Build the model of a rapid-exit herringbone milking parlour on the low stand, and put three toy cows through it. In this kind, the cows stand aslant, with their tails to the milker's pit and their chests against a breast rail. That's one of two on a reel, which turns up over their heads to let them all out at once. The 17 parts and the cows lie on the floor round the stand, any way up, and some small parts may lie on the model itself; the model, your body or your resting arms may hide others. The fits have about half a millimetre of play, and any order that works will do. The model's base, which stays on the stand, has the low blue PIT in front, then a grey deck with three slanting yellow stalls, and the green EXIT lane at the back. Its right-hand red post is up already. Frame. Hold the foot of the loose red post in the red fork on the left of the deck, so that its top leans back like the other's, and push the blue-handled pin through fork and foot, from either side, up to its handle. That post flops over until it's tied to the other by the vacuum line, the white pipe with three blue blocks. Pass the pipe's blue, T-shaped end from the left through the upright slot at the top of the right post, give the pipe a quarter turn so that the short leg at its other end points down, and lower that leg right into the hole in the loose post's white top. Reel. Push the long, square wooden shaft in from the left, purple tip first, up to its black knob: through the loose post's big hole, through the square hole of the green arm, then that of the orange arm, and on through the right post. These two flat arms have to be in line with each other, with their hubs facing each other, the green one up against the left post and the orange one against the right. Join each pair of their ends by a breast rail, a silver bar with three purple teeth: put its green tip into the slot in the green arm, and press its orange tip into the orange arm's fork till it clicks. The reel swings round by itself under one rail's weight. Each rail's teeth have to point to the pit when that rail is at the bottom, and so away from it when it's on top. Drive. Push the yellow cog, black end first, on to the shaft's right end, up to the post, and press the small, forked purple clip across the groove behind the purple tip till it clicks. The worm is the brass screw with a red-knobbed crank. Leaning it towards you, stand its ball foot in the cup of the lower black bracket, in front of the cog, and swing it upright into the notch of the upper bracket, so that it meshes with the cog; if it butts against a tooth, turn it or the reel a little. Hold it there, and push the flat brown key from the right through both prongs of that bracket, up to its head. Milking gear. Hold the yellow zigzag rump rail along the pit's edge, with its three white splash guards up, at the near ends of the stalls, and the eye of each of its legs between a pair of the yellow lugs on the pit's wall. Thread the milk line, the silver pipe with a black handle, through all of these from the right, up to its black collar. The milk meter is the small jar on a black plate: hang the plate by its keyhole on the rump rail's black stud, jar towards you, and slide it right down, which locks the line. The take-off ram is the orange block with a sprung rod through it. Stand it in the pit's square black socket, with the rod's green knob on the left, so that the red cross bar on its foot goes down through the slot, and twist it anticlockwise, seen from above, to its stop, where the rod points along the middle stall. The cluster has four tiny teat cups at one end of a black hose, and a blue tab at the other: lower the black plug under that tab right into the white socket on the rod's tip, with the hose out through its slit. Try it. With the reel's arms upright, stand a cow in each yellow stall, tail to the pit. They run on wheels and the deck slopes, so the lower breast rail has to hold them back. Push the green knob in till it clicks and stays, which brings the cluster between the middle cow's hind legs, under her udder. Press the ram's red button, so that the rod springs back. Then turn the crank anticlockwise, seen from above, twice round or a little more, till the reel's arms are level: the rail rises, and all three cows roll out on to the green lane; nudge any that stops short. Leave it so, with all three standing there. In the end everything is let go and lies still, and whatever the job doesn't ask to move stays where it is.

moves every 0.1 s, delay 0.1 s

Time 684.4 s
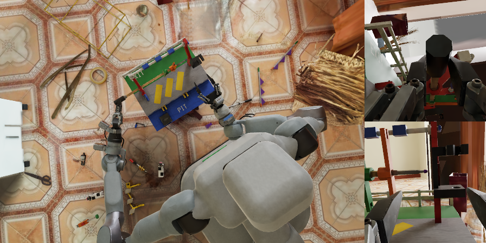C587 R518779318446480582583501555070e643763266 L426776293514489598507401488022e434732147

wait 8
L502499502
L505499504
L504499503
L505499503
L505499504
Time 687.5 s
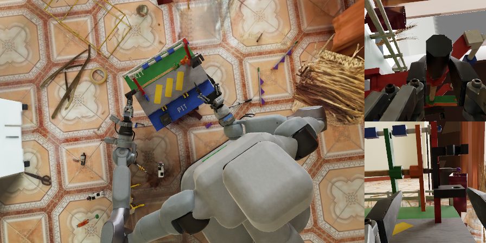C587 R518779318446480582583501555070e643763266 L438776301514489598507401488022e436737149

L507499504
L507499504
L506499504
L507499504
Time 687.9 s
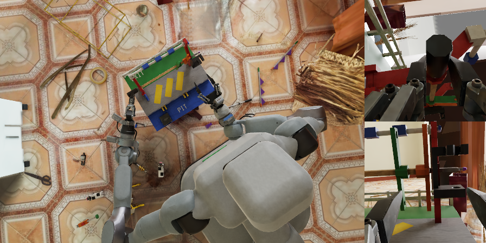C587 R518779318446480582583501555070e643763266 L441776303514489598507401488022e436738150

L504499503
L502499501
hold
hold
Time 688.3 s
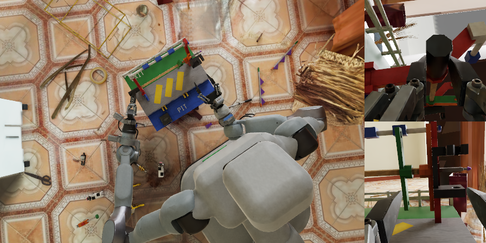C587 R518779318446480582583501555070e643763266 L442776304514489598507401488022e437739150

hold
R499500500496498504460
R498499499492497509460
R495497498490496512470
R494497498489495513489
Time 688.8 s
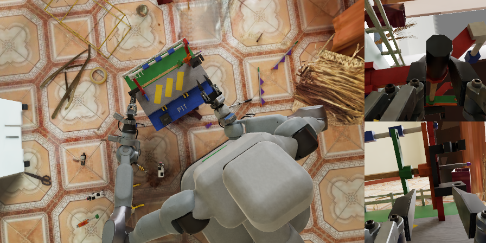C587 R518779318446482582582510556041e644762266 L442776304514489598507401488022e437739150

R494496500489495513500
R493496500489495513500e501500498
R492495500490495514500e500501496
R494496502489496514500
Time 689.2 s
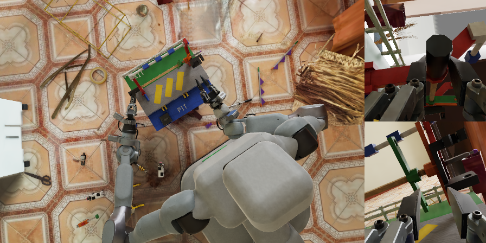C587 R515779318443485581573535558030e644762267 L442776304514489598507401488022e437739150

R493496503489496514500
R491493504490495514500e502509450
R497498508488497513500e499506462
R494495509489497513500
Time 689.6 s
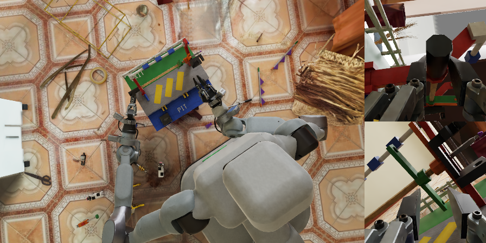C587 R512777319440487579557562554030e644764255 L442776304514489598507401488022e437739150

R492495506490497513500
R490494506490496514500e494505490
R490495507490496514500
R491497506490495513500
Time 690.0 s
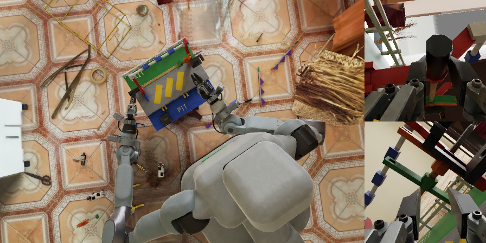C587 R508776322438488578540581544030e642766250 L442776304514489598507401488022e437739150

R490497507490495513500e491507484
R489499506490495513500e488509472
R493502509489497514500
R493502510490497513500
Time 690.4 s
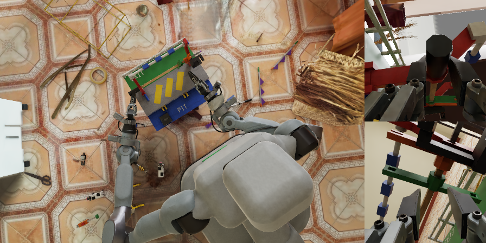C587 R504775324435488575519593532030e639768245 L442776304514489598507401488022e437739150

R495500506495498507500e488506479
R496500506496498506500e488506475
R498504507493498507500
R497502507494498507500
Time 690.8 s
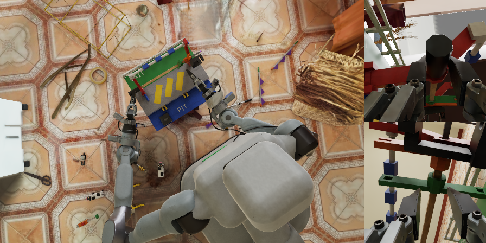C587 R502775327434487574505597522030e635771240 L442776304514489598507401488022e437739150

R496500504496498505500e493504494
R495500504496498505500e492504495
R496501506494498507500
R496501505495498506500
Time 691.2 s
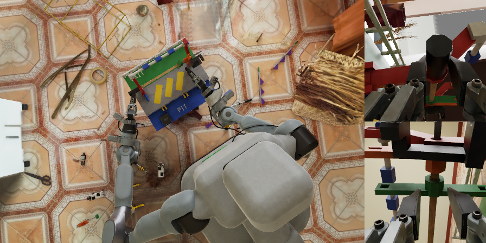C587 R501776329432487573496599514030e633772238 L442776304514489598507401488022e437739150

R498500503498499503500
hold
hold
hold
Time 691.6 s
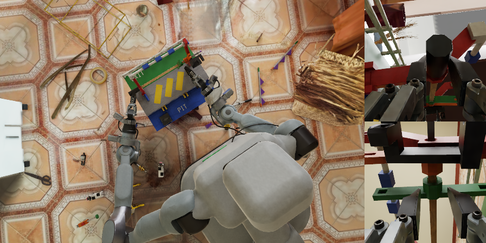C587 R500776330432487572492599511030e631772238 L442776304514489598507401488022e437739150

hold
R494498507
R489497511
R490497510
R492499508
R493500507
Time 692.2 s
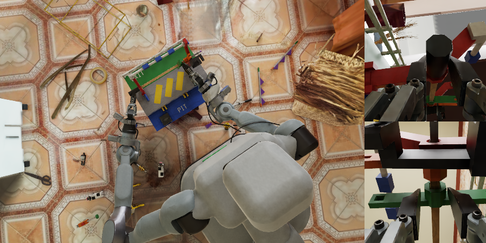C587 R497775334432486572492599511030e628774241 L442776304514489598507401488022e437739150

R495499505
R495500500e499501510
R494501497e499501509
R494501496
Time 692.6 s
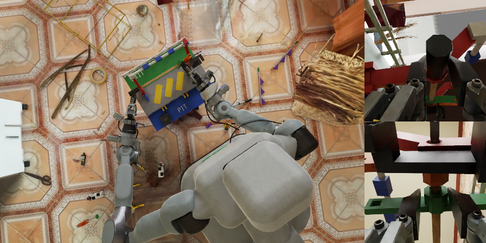C587 R495774335432486572492599511030e627775243 L442776304514489598507401488022e437739150

R494501496
R494501496
R495501496
R498501498
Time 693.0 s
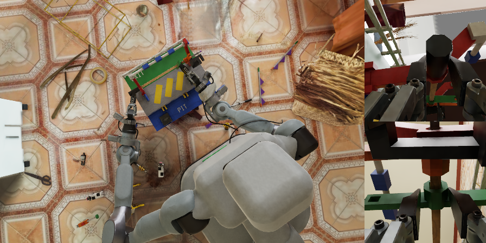C587 R493774334432486572492599511030e626776244 L442776304514489598507401488022e437739150

Re501500505
Re501500505
hold
hold
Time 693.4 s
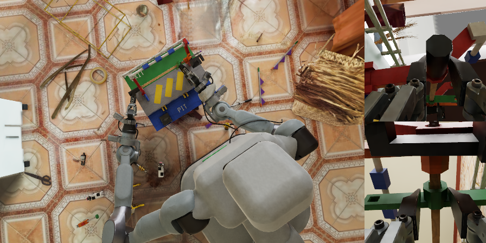C587 R492774334432486572492599511030e626776245 L442776304514489598507401488022e437739150

hold
R489500493501497500500
R479500488501494500500
R475500486501493499500
R475500486501493499500
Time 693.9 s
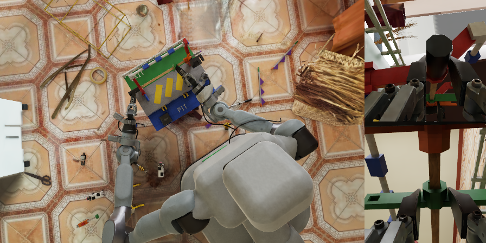C587 R487775330428486568492599512030e625776247 L442776304514489598507401488022e437739150

R475500485500493499500
R475500485500493499500
R475499485501493500500
R475500485501493500500
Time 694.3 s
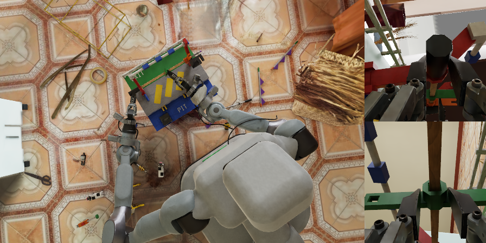C587 R477774324422486560492599512030e621778250 L442776304514489598507401488022e437739150

R475500485500493499500e492502516
R475500486500493499500e492501518
R476499486501492499500
R476501485501492499500
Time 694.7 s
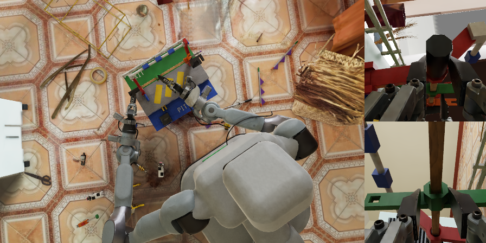C587 R467774318416487552491599511030e617779256 L442776304514489598507401488022e437739150

R476500486501493499500
R478501487500494499500
R485500491500496499500
R488500493500497500500
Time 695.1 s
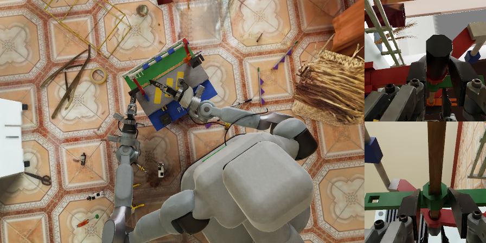C587 R458774313411488544492599512030e613779260 L442776304514489598507401488022e437739150

R488500493500496500500
R489500493500497500500e495499514
R491500495500498500500e497498514
R492500495501497499500
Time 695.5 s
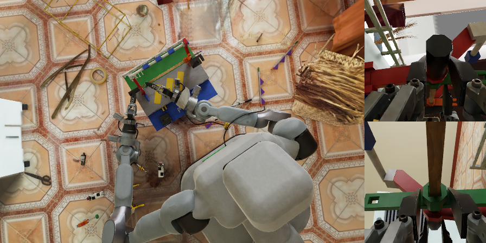C587 R454774311409488540491599511030e610779263 L442776304514489598507401488022e437739150

R496500497
R497500498
R496501497
R494500497
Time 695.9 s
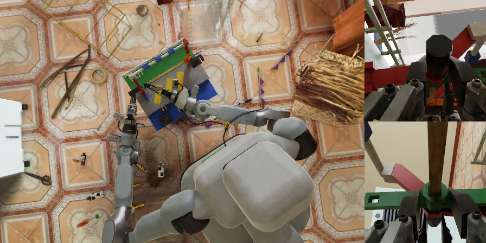C587 R452774309408488538492599512030e609779265 L442776304514489598507401488022e437739150

R494500497
R497500498e498499508
R498500498e500498508
R499500498
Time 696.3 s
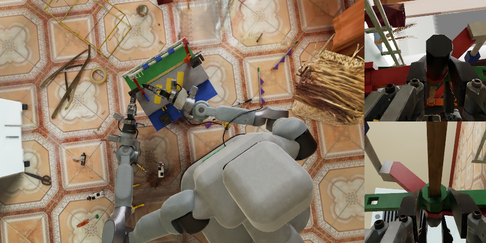C587 R450774309409488539492599512030e608779266 L442776304514489598507401488022e437739150

R499500498
R499500498
R499500498
R499500498
R499500498
R499500498
R499500498
R499500498
R500500498
R500500498
R510501495500500500540
R521503492500500500540
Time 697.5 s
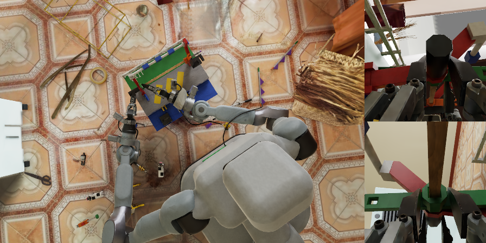C587 R451774308408488538492599512035e610779266 L442775304514489598507401488022e437739150

R531503495499500499529
R536500500498501498511
R537495505496500496500
R537494508494499494500
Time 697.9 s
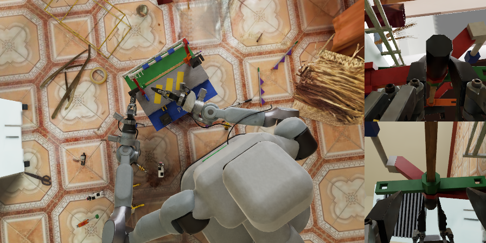C587 R462776305407492537495600509069e621775266 L442775304514489598507401488022e437739150

R537491510494499493500
R537491508494499493500
R537491507494498493500
R537493506494498493500e535474501
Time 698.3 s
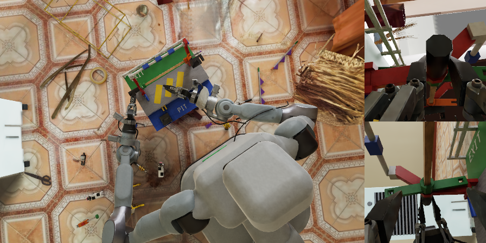C587 R477775307406507534506600498070e637766268 L442775304514489598507401488022e437739150

R536494505494499492500e534473500
R537497504493499492500
R536497502494498492500
R536501500495497491500
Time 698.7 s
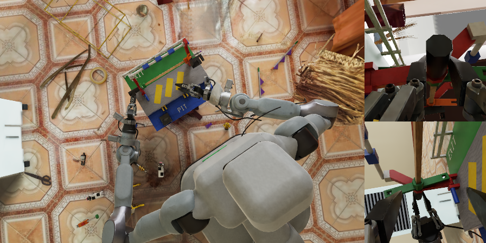C587 R492775307407522529519597487070e651754271 L442775304514489598507401488022e437739150

R534503496494497492500
R533507494494498491500
R529511489495497491500
R526513486495497492500e516468502
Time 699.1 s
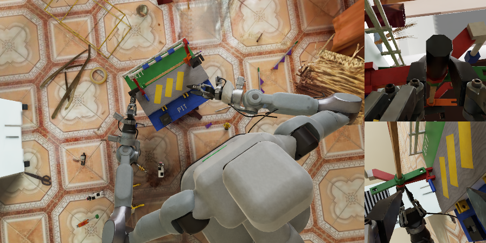C587 R505779304409536521532592479070e662738275 L442775304514489598507401488022e437739150

R524517484495497492500e512474501
R523519483495497491500
R522519484496497491500
R522518485496497491500
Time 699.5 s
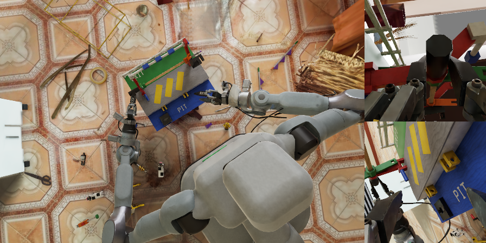C587 R515787296414549513544586473070e666726277 L442775304514489598507401488022e437739150

R523520485495497489500
R523520486495497488500
R523518488496497488500
R525519490496497487500
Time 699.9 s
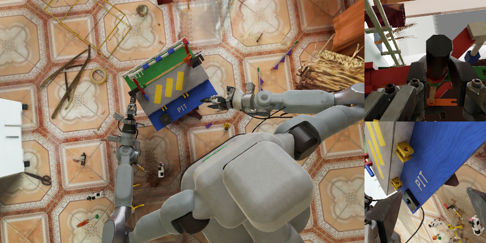C587 R525796288422563504559575469070e668717281 L442775304514489598507401488022e437739150

R526519492496497485500
R525519494496497485500e499501502
R522520496497496487500e499511496
R520523498498497488500
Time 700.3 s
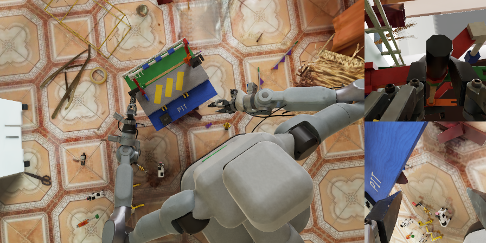C587 R536805283438578494575557468070e667714283 L442775304514489598507401488022e437739150

R519526499498497489500
R518527497498497490500
R518529499499497490500
R517529497498497490500
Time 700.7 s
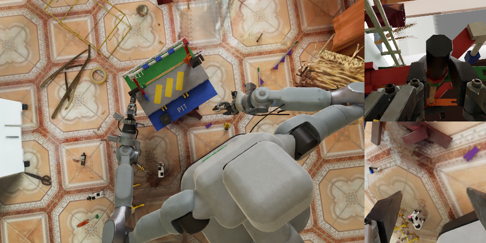C587 R544816280452587488585543471070e666722282 L442775304514489598507401488022e437739150

R517529497498497490500
R516529498499497491500
R516530498499497491500
R517530497498497491500
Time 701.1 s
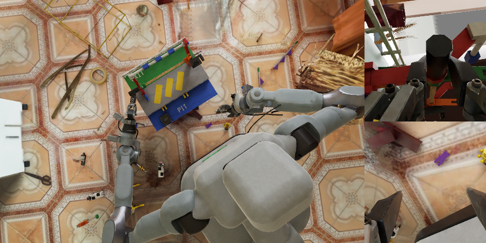C587 R551828277466592483592529475070e663731280 L442776304514489598507401488022e437739150

R516530497498497491500
R516531498498497491500e490523492
R516531497498497492500
R516530498499497492500
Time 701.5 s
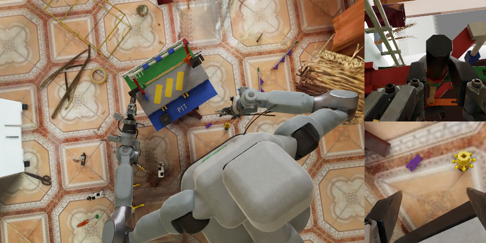C587 R558841274479595477597517480070e659740278 L442776304514489598507401488022e437739150

R510519501500499495500
R507515501500499496500
R509517501500498495500
R508516500499499496500
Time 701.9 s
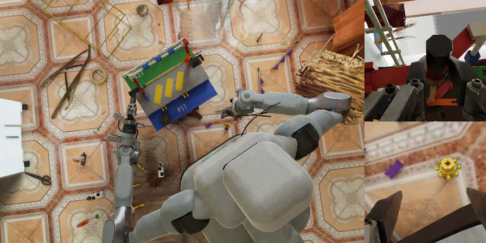C587 R562850272488596475598509484070e656745276 L442776304514489598507401488022e437739150

R507513501499500497500
R506511502500500497500
R504509502500500497500
R503507502
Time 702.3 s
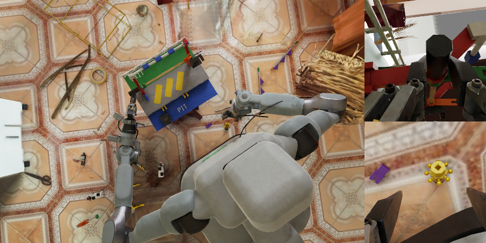C587 R565855271492596473599504486070e654748276 L442776304514489598507401488022e437739150

R504506503501500498500
R504506503500499498500
R503506502
R502506504501500498500
